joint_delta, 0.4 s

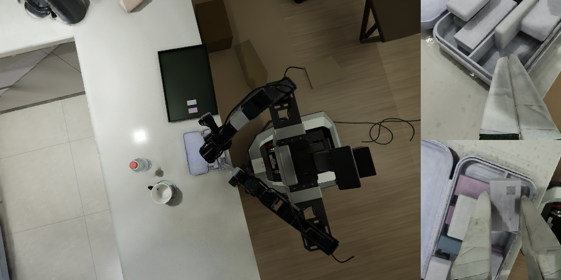R joints 28 128 -86 51 -23 100, 342 -228 66, 9 -36 -93, -94 -33 3, 21. L joints -51 147 -41 -84 0 3, 315 -57 21, 56 -72 -40, -79 -61 0, 0. Camera 389 -92 1234, -2 -9 -100, -97 23 0

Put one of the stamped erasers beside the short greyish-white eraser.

R395430627346513219493 L499504503511503503500
